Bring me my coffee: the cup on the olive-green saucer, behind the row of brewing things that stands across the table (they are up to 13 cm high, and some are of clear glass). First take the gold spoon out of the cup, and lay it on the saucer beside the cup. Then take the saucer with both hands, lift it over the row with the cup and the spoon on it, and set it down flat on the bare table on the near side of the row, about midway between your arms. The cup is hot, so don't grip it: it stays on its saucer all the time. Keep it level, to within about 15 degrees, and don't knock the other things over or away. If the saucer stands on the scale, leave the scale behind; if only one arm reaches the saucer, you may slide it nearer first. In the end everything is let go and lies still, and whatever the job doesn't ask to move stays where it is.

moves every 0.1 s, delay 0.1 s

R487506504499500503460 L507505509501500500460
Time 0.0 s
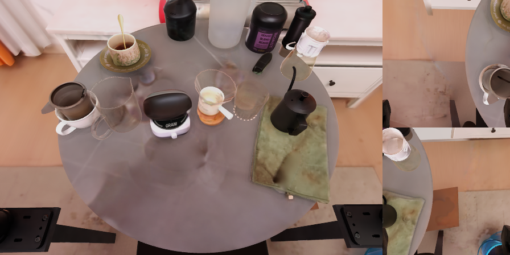C559 R616538330502587548600499498098 L390540328497589545600501503098

R473512508498500507460 L514510517501499500460
R463517511497501510460 L518513523501498500460
R470515509497502509470 L513511518500496500477
R470516509497503510481 L512511519500495500489
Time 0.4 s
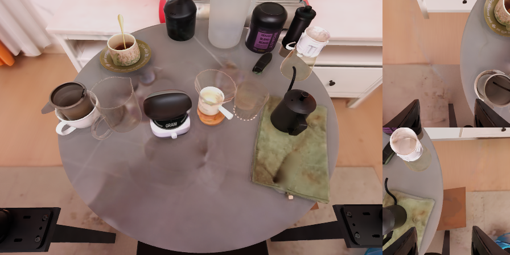C559 R608540332497588547600504500040 L395543333499589546600501501042

R466517511497503511495 L514511521502495500500
R459520512496502513500 L517514525502495500500
R467517509495503511500 L512512518500495500500
R467517508495503511500 L512512518500495500500
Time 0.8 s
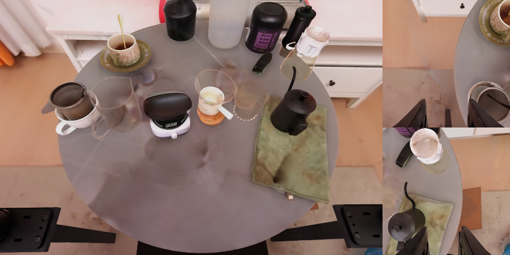C559 R598545336489588546599513499029 L401547340498588547600501502036

R464517509496503512500 L513511521502495500500
R458520510496502513500 L517513525502496500500
R466517507495502511500 L513512518501496500500
R466518506494502511500 L513513519501495501500
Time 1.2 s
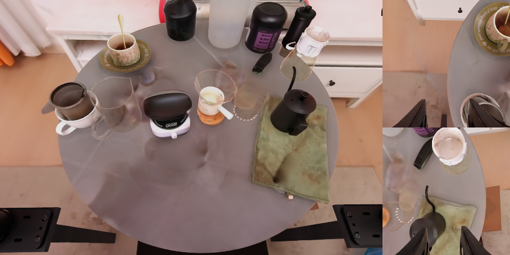C559 R586550340480588544597523497029 L407551347498588548600501504036

R463518508495502511500 L514512521501495501500
R457521509495501512500 L517514525501496501500
R466518505494501510500 L512511520501496500500
R467518505494501511500 L513507521503496500500
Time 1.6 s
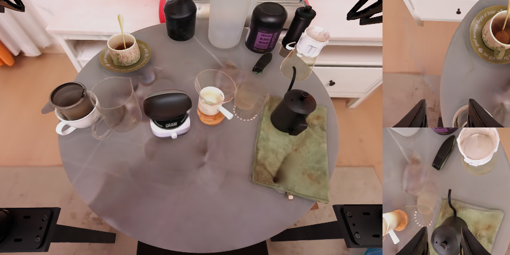C559 R576554343473586543595531496029 L411556353496588548600501505036

R463517507495501511500 L515505523504496500500
R457521508494501512500 L519508527504496500500
R466519503493501510500 L514505523503496500500
R467519503493501510500 L514501524504496500500
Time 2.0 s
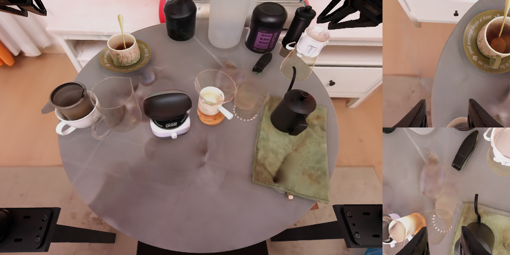C559 R565559347465584542591541495029 L417562359496588547600501507036

R464518506494501511500 L516499527506496500500
R457521507494500512500 L520501531507496500500
R466520502493500509500 L515501524505496500500
R467520501493500509500 L514501525504496500500
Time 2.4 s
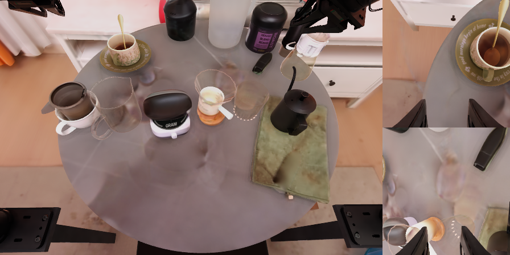C559 R553564351456581539586551493029 L423566366495587548600502508036

R464518505494500511500 L516500528505496500500
R458522506493500512500 L520502532506496500500
R467522501492500509500 L516502524505497500500
R467522500492500509500 L516502524505496500500
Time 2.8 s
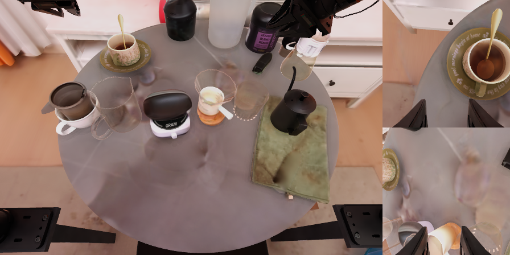C559 R542569355448576538580559491029 L428570373494587549599502510036

R464519503494500510500 L517500527506496500500
R458522505493499511500 L521502532506496500500
R467522500492499508500 L516502525505497500500
R467521501492500508500 L516503525505497500500
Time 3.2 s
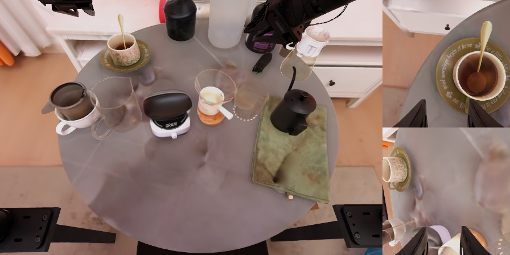C559 R533573358442572537575566489029 L433573380493586551599502511036

R463516505495500510500 L517501528506496500500
R458517506495499511500 L520503531506496500500
R466515503494499509500 L517503525505497500500
R470511503495499508500 L515502521504497500500
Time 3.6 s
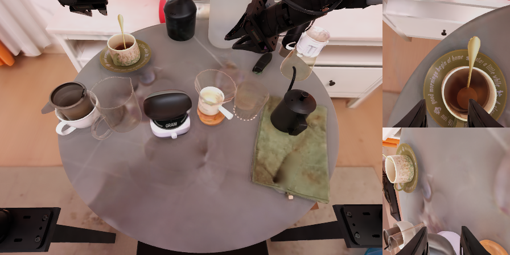C559 R523580360436568534569572486029 L438577387492585552599502513036

R471503506497500508500 L513499520505497500500
R471500506498499508500 L512498519505497500500
R474500505498499507500 L510500515503497500500
R478499504499499506500 L509499513503497500500
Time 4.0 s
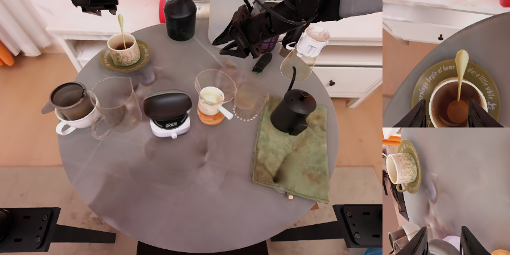C559 R516584362432565533564575483029 L442579392491584554599501514036

R480498504499499506500 L508498511503498500500
R482497503499498505500 L507498510503498500500
R482497503500498505500 L507498509503498500500
R482497503500498505500 L507499509502498500500
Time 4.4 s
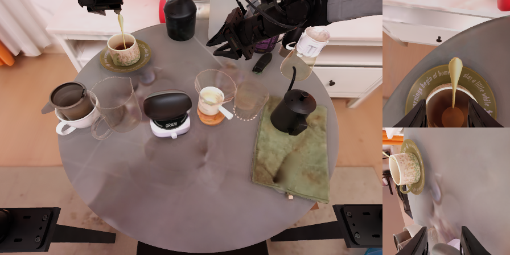C559 R512585363429563532561577481029 L443580395491583554599501515036

R482498503500498504500 L507499509502498501500
R484497502500498504500 L506498508503498500500
R487496501500498503500 L505497506503498500500
R489495500501498503500 L504496505503499500500
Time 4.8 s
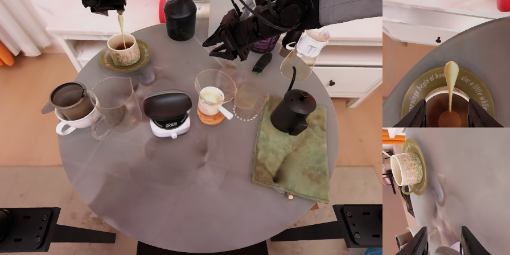C559 R510586364428562532559578481029 L444581396491584554599501515036

R490494501501498503500 L503496505503499500500
R490495500501498502500 L503496505
R491496500 L503496505
R492496500 L503496504
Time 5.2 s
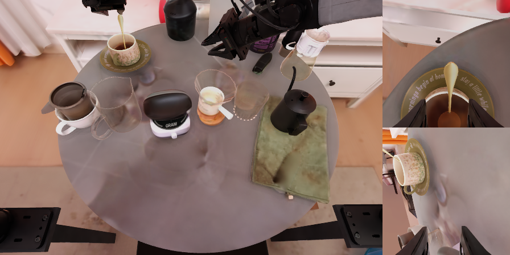C559 R509586364428561532558579481029 L445581396490583555599501516036

R495498500 L503497503
R498499500 L501498502
hold
hold
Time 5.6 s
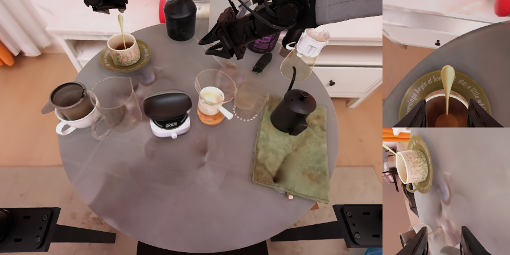C559 R508585364427560531558580482029 L445580397490582556599501516036

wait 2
L499509508501501500500
L499516514502502501500
L497522514501503501500
L495523510499503502500
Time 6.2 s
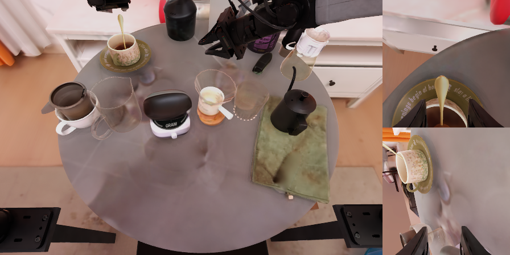C559 R508585364427560531558580482029 L447582400491580560599499516036

L495521506498503503500
L493521504497503503500
L492520503496502502500
L491517503496502502500
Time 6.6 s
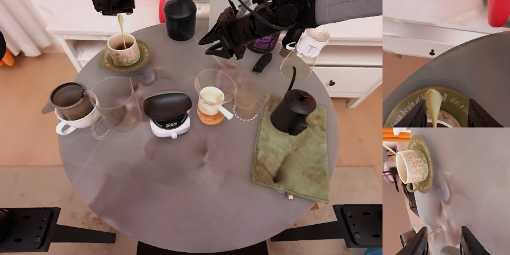C559 R508585364427560531558580482029 L448587404492579561599500514036

L491514504497501501500
L492511506
L493507506
L494504505
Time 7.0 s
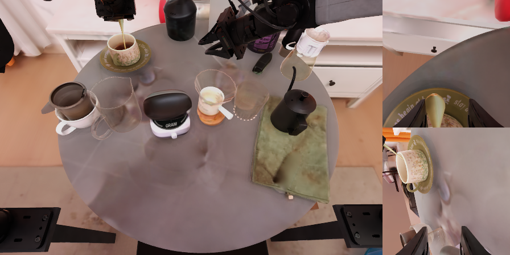C559 R508585364427560531558580482029 L447591404491580559599501514036

L494502503
L494501503
L494501502
L494501502
L494501502
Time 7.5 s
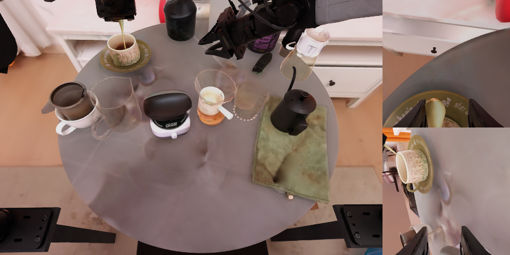C559 R508585364427560531558580482029 L447591405491580559599501514036

L495502501
L498501500
hold
L502501499
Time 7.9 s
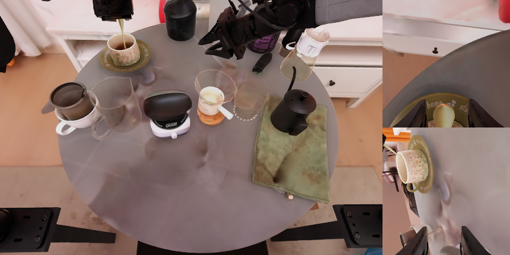C559 R508585364427560531558580482029 L445591406491580559599501513036

hold
hold
hold
L500501499500500500492
L500501499500500501492
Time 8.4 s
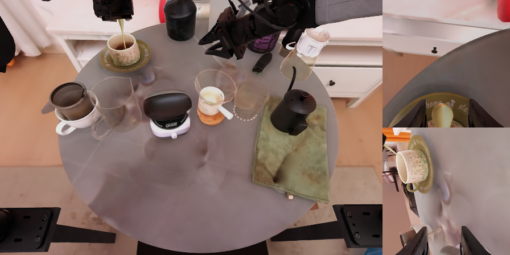C559 R508585364427560531558580482029 L445591406492580559599501513032

L500501499500500501484
L500501499500500501484
L500501499500500501486
L500501499500500500489
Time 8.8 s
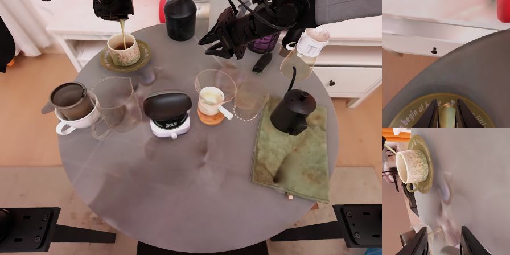C559 R508585364427560531558580482029 L445591406492580559599501513016

L500501499500500500489
L500501499500500501493
L500501498500500501493
L499486499503500501493
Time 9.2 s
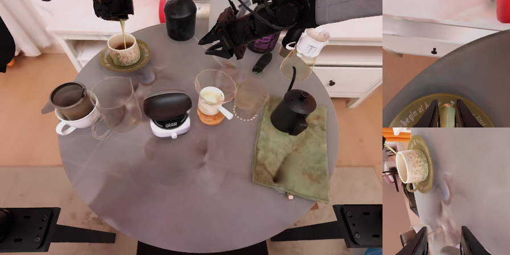C559 R508585364427560531558580482029 L446591406492580559599500513016

L498470499506500501490
L497455500509500502490
L497441501512500502490
L495434502513496498490
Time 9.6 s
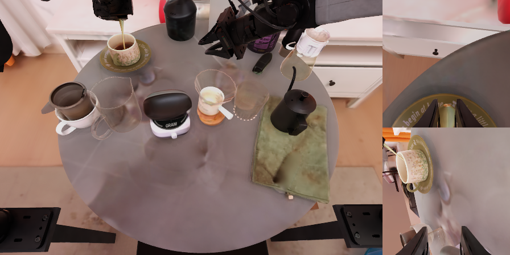C559 R508585364427560531558580482029 L445590406491579560599502513016

L494432501513492494490
L492446501509486489490
L490458501507482485490
L490466503506479481490
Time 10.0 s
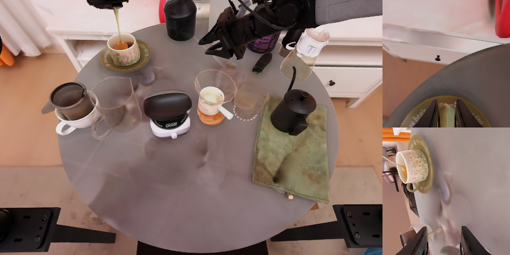C559 R508585364427560531558580482029 L443581406489577563598499519016

L489477502504478480490
L487483503503477479490
L486492504501477478490
L487499504500477478490
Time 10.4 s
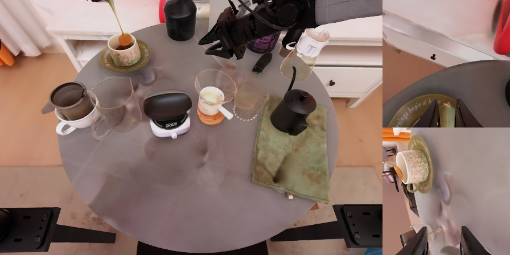C559 R508585364427560531558580482029 L440576405488578562591484537016

L489503504499477478490
L490506503498478478490
L491506503499478478490
L490506503499478478490
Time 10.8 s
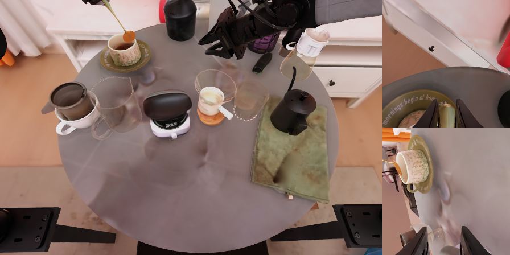C559 R508585364427560531558580482029 L436578405489582557577471556016

L490506502499477478490
L490508502498477478490
L490509502498478478490
L490509502498478478490
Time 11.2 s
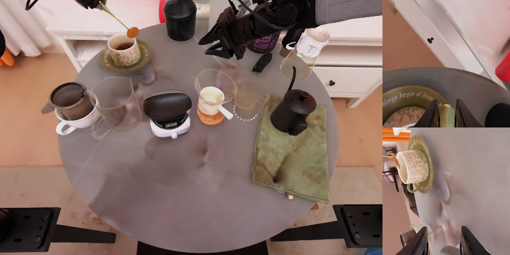C559 R508585364427560531558580482029 L433582405492585552558461572016

L490509501498478478490
L491512500497479479490
L493512499497481481490
L495508500498484483490
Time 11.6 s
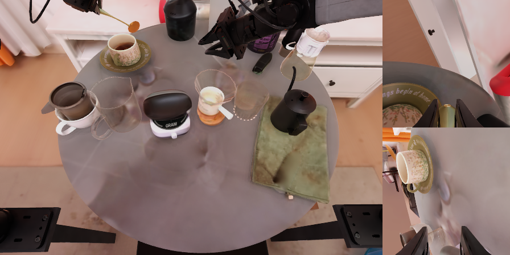C559 R508585364427560531558580482029 L429585405497587549535455582016

L497504500498489487490
L497502501499490488490
L496502501499489488490
L495504500498488488490
